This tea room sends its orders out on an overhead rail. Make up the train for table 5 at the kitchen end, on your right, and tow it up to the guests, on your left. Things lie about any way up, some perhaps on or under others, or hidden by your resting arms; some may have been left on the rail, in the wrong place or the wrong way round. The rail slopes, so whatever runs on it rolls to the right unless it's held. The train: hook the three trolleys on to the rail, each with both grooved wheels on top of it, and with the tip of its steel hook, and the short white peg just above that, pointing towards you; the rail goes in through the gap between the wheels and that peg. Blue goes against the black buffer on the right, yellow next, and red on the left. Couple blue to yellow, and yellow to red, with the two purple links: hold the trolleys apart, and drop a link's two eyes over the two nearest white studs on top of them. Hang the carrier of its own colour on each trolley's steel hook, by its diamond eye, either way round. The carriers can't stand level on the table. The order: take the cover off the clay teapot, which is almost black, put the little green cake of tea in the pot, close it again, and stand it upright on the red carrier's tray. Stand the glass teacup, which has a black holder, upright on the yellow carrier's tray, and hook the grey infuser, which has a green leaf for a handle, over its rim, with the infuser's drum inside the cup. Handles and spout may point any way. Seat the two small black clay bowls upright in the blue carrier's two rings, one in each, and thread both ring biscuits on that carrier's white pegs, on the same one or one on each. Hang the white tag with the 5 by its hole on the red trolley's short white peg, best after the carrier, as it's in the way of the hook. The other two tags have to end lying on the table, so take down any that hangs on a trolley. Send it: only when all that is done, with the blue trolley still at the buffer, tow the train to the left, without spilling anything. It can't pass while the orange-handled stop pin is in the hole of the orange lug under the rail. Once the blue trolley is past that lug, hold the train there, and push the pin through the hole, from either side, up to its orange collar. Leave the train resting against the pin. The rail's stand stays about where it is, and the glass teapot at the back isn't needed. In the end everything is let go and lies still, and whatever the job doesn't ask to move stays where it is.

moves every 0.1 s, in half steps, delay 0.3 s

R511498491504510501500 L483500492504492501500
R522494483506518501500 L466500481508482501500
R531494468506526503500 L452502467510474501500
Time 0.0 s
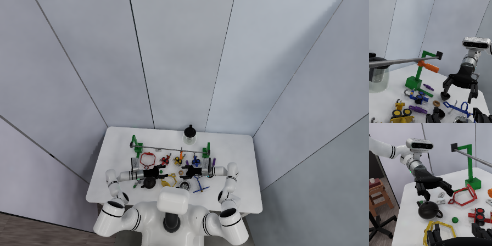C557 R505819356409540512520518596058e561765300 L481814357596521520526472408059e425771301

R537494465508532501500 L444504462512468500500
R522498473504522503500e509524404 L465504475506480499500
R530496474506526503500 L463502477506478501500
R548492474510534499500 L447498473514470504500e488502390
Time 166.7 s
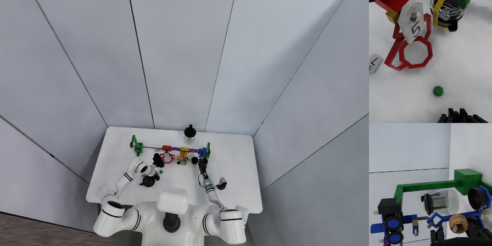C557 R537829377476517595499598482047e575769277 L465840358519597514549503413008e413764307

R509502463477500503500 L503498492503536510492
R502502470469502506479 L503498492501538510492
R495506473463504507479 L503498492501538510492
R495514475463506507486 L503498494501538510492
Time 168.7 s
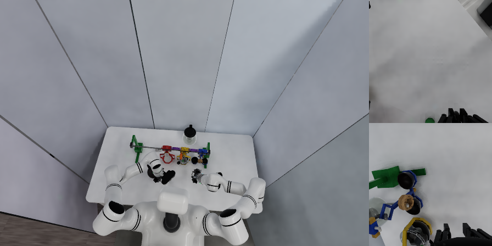C557 R525829354478589540476535409026e592742306 L470839351503600501429503430008e421752326

R476494483468510498500 L505500491495538505492
R478494485472508498500 L505498493495538505492
R482496485478506497500 L505498491495538505492
R487498490488504498500 L503498492495536505492
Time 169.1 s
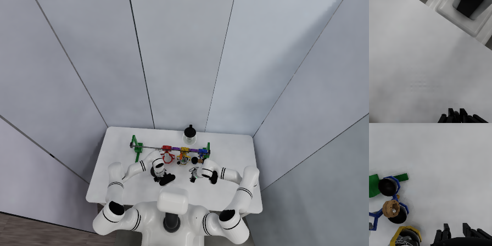C557 R521828351483597515468509406026e584735318 L471839349498600497410497456008e425749329

R490498497 L503498490494538503492
L505498491494538503492
L505498491494536503492
L505498491494538503492
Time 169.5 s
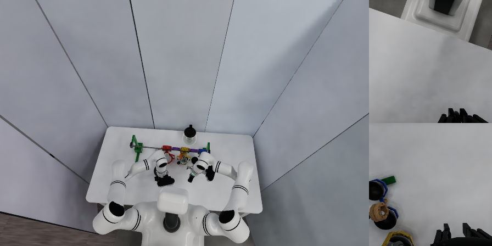C557 R519828349484599506465500406026e578733322 L472838348495600495402494480008e429747331

L503498492492538503492
L505498493492538503492
L505498493492536503492
L505500491492536503492
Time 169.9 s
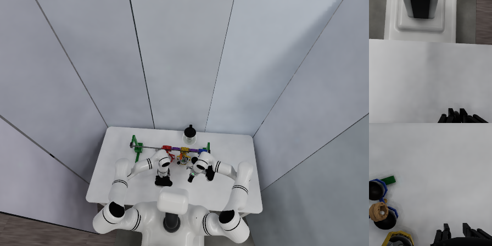C557 R519828349484599506465500406026e578733322 L473838346491599492401492508008e433745332

L505498491492538503492
L506498489490538501492
L505498491490536501492
L503498492490536503492
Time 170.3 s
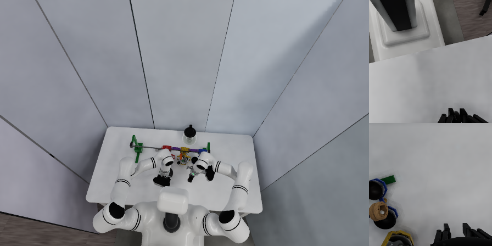C557 R519828349484599506465500406026e578733322 L474838344487598489409492540008e439743333

L505498491490536501492
L505502491490532501492
L503506490492530501492
L503508492494520501492
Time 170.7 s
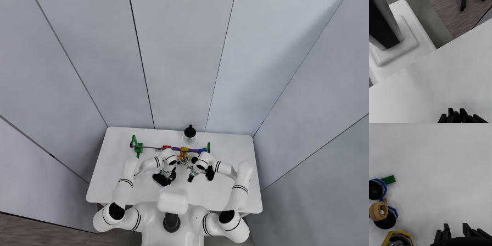C557 R519828349484599506465500406026e578733322 L475838343483598486423496564008e444742333

L503510494496512499492
L500510498498508500492
L500506498
hold
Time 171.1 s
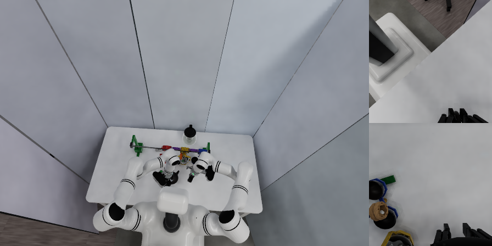C557 R519828349484599506465500406026e578733322 L476839342481597484434499575008e447742332

hold
hold
hold
L500508500
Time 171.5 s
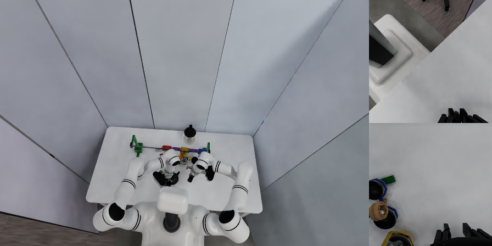C557 R519828349484599506465500406026e578733322 L476840342480597484435500576008e448743332

L498516500
L500514500
L500512498
L500512498
L500514500
L498514500498500502492e514498498
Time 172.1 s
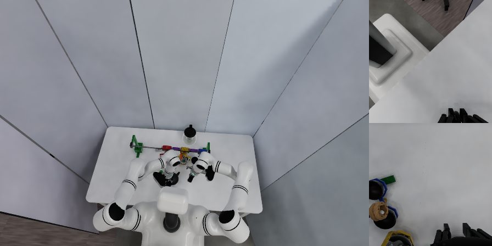C557 R519828349484599506465500406026e578733322 L476842342480597484435500576008e449744331

L498512498e514496498
L504510499
L502506498
hold
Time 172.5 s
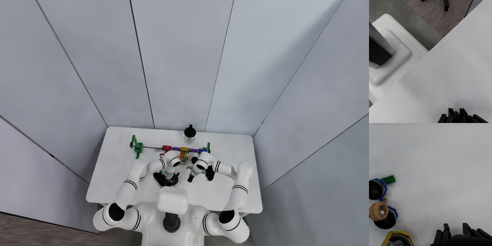C557 R519828349484599506465500406026e578733322 L476845342480596483436500576008e451744331

hold
hold
L500500500500500500514
L500500500500500500509
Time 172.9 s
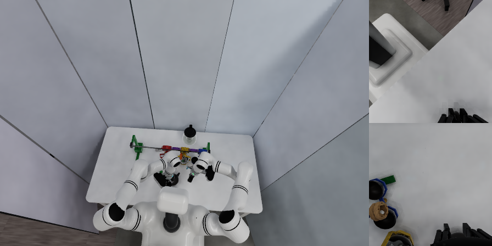C557 R519828349484599506465500406026e578733322 L476846342480596483436500576008e453744330

L500500500500500500507
hold
hold
hold
L502490502
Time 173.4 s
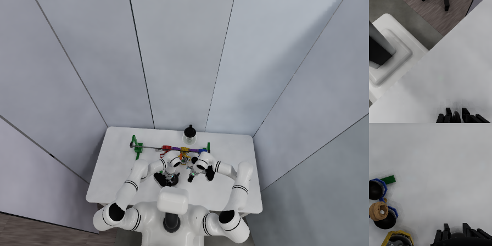C557 R519828349484599506465500406026e578733322 L476846342480596483436500576017e452744330

L504480503
L497466508500502498500
L490458513501506496500
R474494501 L472460527503512492500
R449490503 L459464537506516489500
R429486505 L449480550508518487522
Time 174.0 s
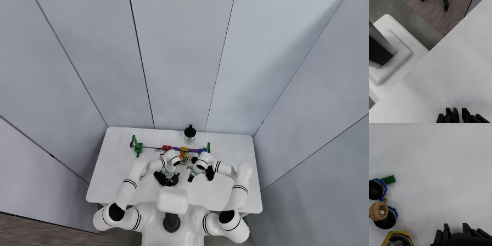C557 R519828349484599506465500406026e577733323 L476841342480597484437500578017e449742332

R429486505 L450496556508520487522
R433486503 L459504549508518487515
R443494503 L467510550508516489500
R451502502 L473516549507514491500
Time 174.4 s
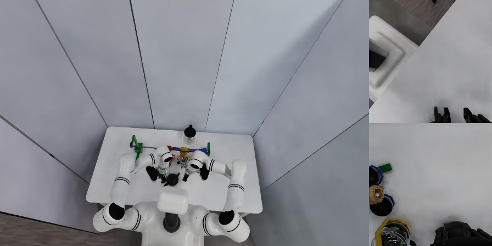C557 R507826350484599506465500406026e569733326 L468836352488599490450503587036e435738336

R460504499 L478516543507510493500
R466502499 L483512534505510493500
R480500501 L489506521503504496500
R486504500 L490506517502502498500
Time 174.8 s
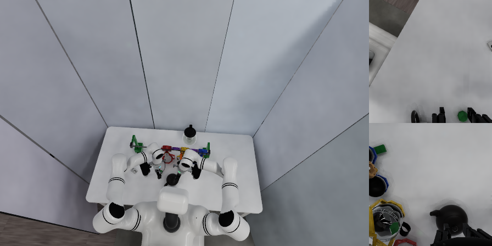C557 R497825351484599506465500406026e559733328 L463838361495600496461501592039e427738335

R490508501 L494506517503506496500
R490508501 L492508517
R492506503 L492506515500502498500
R494506501 L494504511500504498500
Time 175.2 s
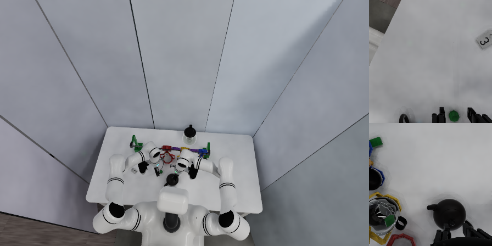C557 R494826351484599506465500406026e556734328 L462839365497600498465501594039e426738335

R494506501 L497504510503502496500
R496506501 L497504510503502496500
R494504501 L492504511
R496504501 L495504509500502500500
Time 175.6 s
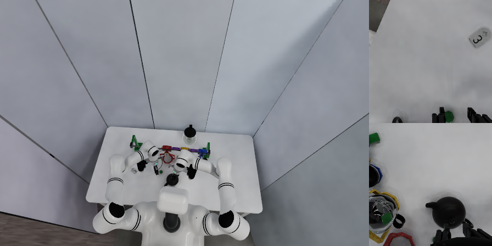C557 R492827351484599506465500406026e554735328 L461840368499600499468500595039e425739335

L497502504
hold
hold
hold
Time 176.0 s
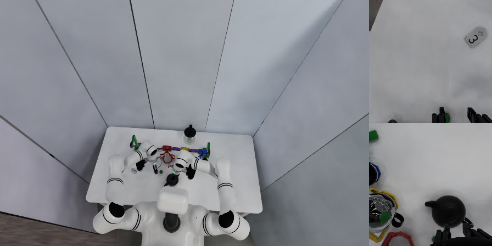C557 R491828351484599506465499406026e553735328 L460841369499600500470500595039e425739335

R500514500
R498528500500502500500
R498522498
R496520497
R498522500
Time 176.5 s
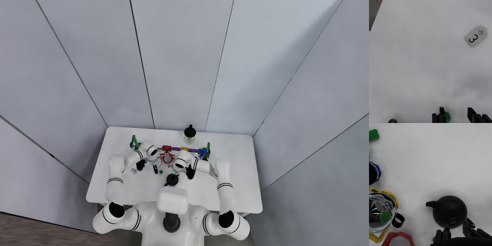C557 R491829352484599506465500406026e552736328 L460841369500600500470500595039e425739335

R499522496
R498518498
R498516498
R500510498
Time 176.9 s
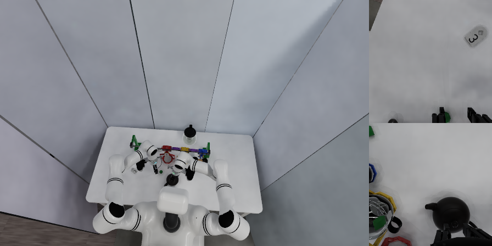C557 R491834352484599506464500407026e551738327 L460841369500600500470500595039e425739335

R500508498
R500512500
R498514498e492496501
R498512498e492494503
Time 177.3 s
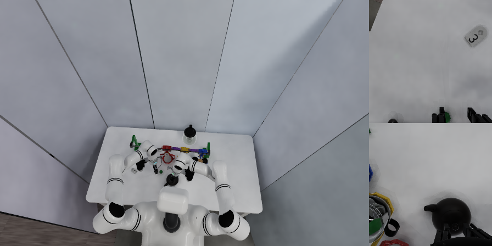C557 R490836352484599506465500407026e550739326 L460841369500600500470500595039e425739335

R498502502500502500474
R502500502500502498474
R500500500500502500486
R500500498500500500489
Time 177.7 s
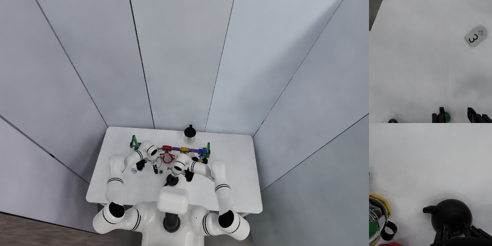C557 R490838352484599506464500407014e548739326 L460841369500600500470500595039e425739335

R500500498500500500489
R502500500500500500489
hold
hold
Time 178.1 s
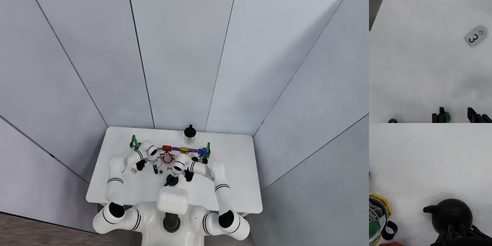C557 R490838352484599506464500407012e548739326 L460841369500600500470500595039e425739335

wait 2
R500492500
R502482500
R512474500
R522470501
R544476500
R561482498
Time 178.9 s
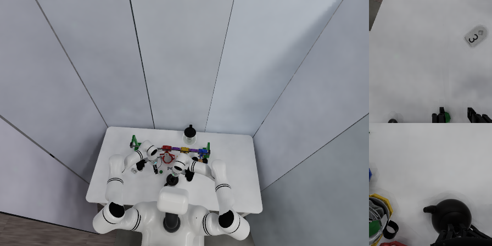C557 R491835351484599506465500406012e551737327 L460841369500600500470500595039e425739335

R575490498 L514500498
R579496498 L529500498
R563498500 L529500496
R552498501 L525500497
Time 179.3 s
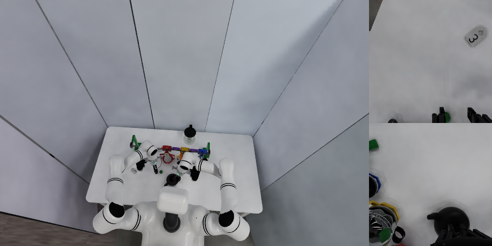C557 R499832350484599506465500406012e560735327 L460841369500600500470500595039e425739335

R544498500 L523500497
R545500498 L523500497
R534500499 L516500498
R520500499 L508500499
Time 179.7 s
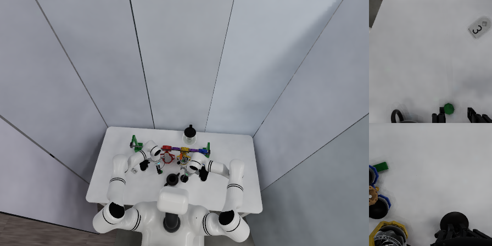C557 R511831350484599506465500406012e571734325 L466841369500600500470500595039e429739335

R514500500
R512498498
R516498498
R514500498
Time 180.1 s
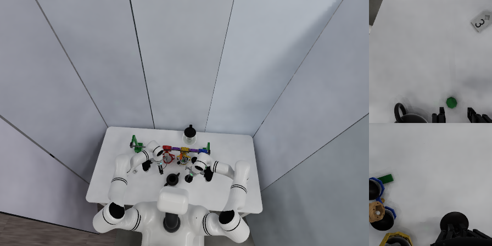C557 R518831349485599506464500407012e576733323 L469841368500600500470500595039e432739335

R512500500
R510500499
R510500499
R508500499
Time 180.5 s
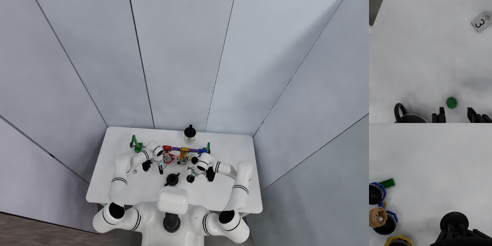C557 R521831349485599506464500407012e579732322 L469841368500600500470500595039e432739335

hold
hold
hold
hold
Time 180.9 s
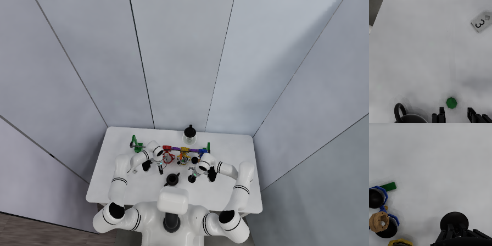C557 R523831349485599506464500407012e580732322 L469841368500600500470500595039e432740335

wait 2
L500514500500506498500
L500528500500512498500
L498524498500508500500
L500520498
L500522500500504500500
L500522500
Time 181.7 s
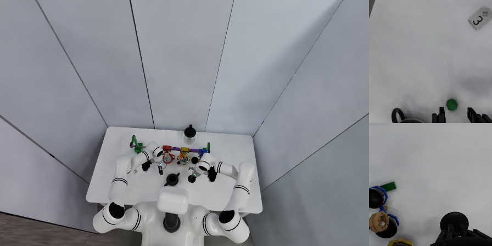C557 R522831349484599506464500407012e580732322 L468844369500600500475500597039e433741335

L502518498
L502514498
L500508500
L500508500
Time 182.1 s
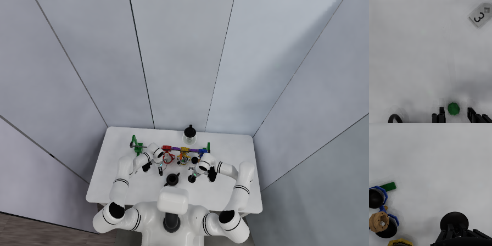C557 R522831349484599506464500407012e580732322 L468848369500600500477500597039e435743334

L500512500
L502514500
L502510500
L504504499500502498460
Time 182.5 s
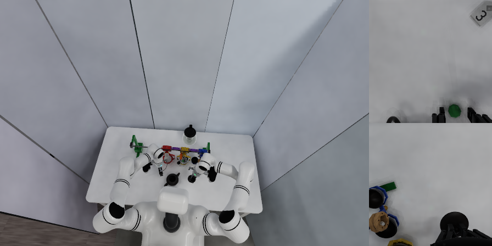C557 R522831349484599506464500407012e580732322 L468850369500600500477500597039e436744333

L504500501500502498460
L500500500500500500473
L500500502500500500478
L500500502500500500478
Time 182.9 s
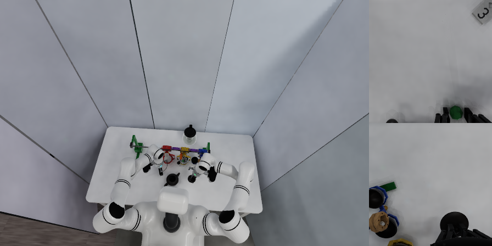C557 R522831349484599506464500407012e580732322 L468851368500600500477500597024e437744333

L502500500500500500478
hold
hold
hold
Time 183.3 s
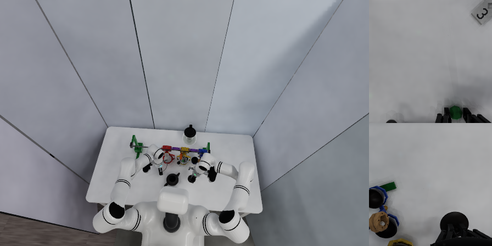C557 R522831349484599506464500407012e580732322 L468851369500600500478500597022e437744333

hold
L500488498
L502478498
L505464495500492500490
L512452487500486500490
L525444479500480502490
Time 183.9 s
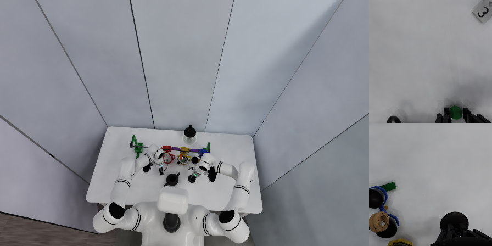C557 R522831349484599506464500407012e580732322 L469850368501600500477500597022e437744333

L534440474502474502490
L547448468502474500490
L541462467500476500490
L536474472500482500490
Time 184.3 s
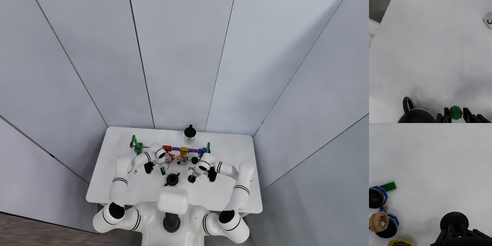C557 R522831349484599506464500407012e580732322 L474840364500600500463500593022e434740335

L531486476500484502490
L527496479500486502490
L525498481500490500490e515514494
L518498484502492500490e511514493
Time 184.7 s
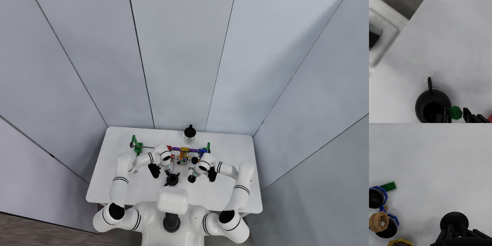C557 R522831349484599506464500407012e580732322 L483833358500600500446500584022e436738336

L512502485500494500490
L510504489500496500490
L507504493
L509506493500496502490
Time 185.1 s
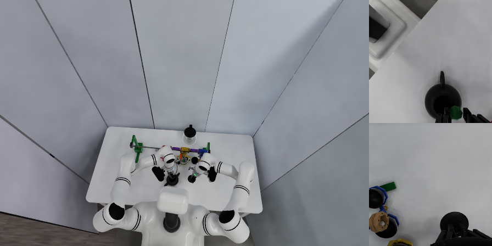C557 R522831349484599506464500407012e580732322 L487832355500600501440500580022e439739335

L509506493
L507504493500496500490
L505504495
L503502496
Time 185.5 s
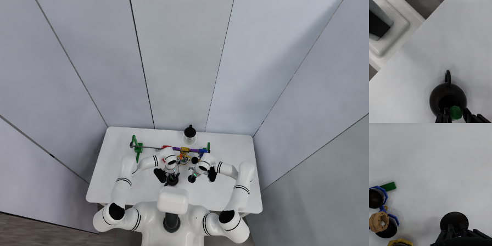C557 R522831349484599506464500407012e580732322 L489833353500600500438500578022e440740335

hold
hold
hold
L498510500
